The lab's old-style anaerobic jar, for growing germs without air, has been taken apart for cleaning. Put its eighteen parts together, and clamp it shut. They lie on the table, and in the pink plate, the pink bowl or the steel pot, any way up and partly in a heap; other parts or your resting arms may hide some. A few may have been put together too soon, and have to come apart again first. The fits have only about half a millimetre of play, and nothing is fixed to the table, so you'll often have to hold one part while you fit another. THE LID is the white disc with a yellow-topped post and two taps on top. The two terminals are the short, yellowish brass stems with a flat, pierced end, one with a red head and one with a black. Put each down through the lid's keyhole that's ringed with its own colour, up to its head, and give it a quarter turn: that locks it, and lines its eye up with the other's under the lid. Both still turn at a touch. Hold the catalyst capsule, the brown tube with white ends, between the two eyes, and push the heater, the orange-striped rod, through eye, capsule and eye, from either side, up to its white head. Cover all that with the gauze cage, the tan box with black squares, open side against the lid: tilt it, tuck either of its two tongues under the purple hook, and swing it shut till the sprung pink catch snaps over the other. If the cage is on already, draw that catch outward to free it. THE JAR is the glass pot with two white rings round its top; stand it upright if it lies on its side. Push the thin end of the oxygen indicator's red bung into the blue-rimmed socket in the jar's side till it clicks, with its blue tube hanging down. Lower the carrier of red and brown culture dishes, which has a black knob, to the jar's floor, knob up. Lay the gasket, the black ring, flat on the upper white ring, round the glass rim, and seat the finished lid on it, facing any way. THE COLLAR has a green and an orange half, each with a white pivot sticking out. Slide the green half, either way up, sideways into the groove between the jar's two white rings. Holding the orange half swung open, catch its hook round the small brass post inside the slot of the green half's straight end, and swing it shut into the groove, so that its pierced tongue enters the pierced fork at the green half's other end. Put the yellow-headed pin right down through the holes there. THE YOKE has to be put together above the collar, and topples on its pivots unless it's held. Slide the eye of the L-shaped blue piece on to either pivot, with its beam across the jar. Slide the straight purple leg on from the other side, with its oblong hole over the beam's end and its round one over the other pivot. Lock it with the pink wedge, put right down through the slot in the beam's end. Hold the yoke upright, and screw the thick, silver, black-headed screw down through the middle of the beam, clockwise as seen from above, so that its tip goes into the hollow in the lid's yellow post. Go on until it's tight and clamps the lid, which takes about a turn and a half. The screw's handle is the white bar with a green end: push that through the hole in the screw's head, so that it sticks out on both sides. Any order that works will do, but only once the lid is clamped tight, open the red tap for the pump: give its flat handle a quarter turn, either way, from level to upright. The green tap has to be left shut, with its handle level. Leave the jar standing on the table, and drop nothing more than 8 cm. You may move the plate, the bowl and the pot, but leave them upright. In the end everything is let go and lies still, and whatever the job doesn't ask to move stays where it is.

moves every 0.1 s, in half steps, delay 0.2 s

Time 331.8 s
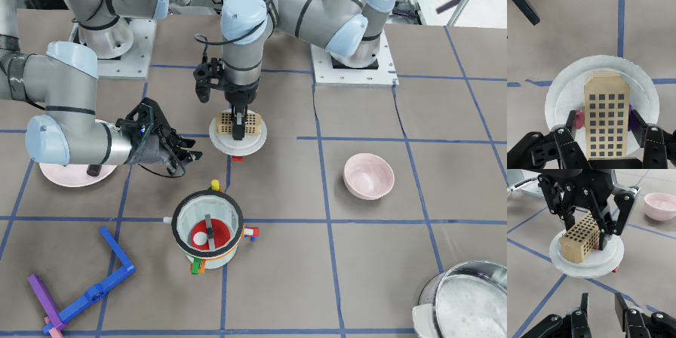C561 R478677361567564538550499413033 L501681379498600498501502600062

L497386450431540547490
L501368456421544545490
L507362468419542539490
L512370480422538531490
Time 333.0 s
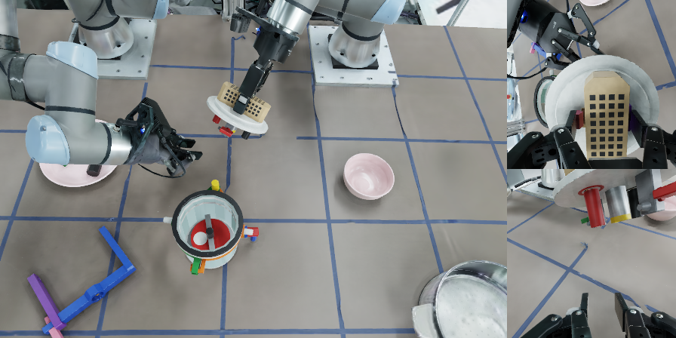C561 R478677361567564538550499413033 L501652370459577451521560577062

hold
L500500496498502500490
L498492490492504500490
L496480478482508502490
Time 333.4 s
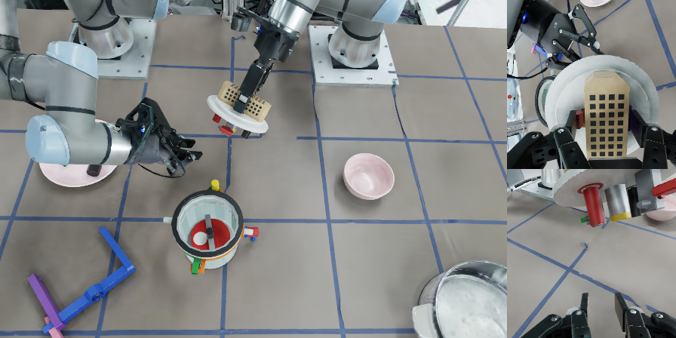C561 R478677361567564538550499413033 L501652370459576451521561577062

L493466468472512504490
L491450458460516505490
L491436454448520505490
L493422454438524505490
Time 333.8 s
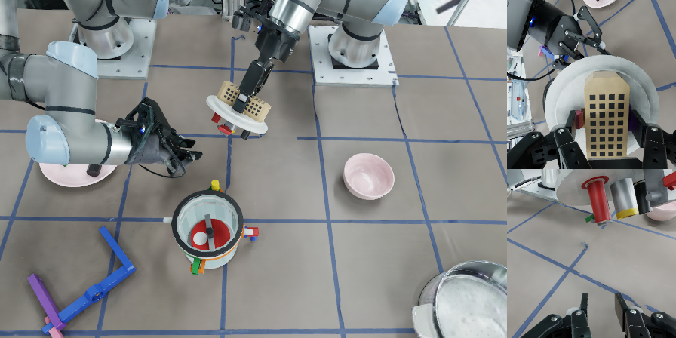C561 R478677361567564538550499413033 L501650368456573447522566572062

L497412458430526503490
L501406466426526501490
L506402476424524497490
L510404486426522495490
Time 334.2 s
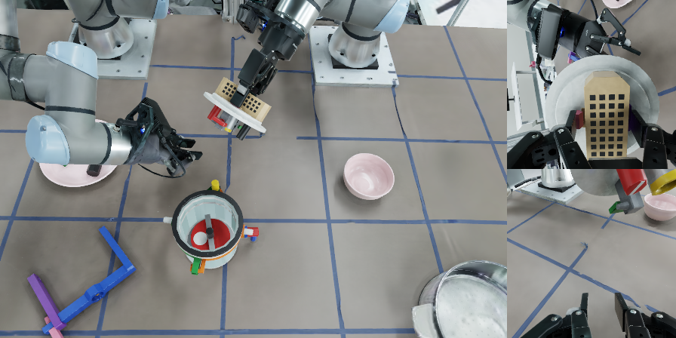C561 R478677361567564538550499413033 L500641363449557435526582552062

L510410496430518493490
L510420504436516493490
L510434508446512493490
L508452508460508495490
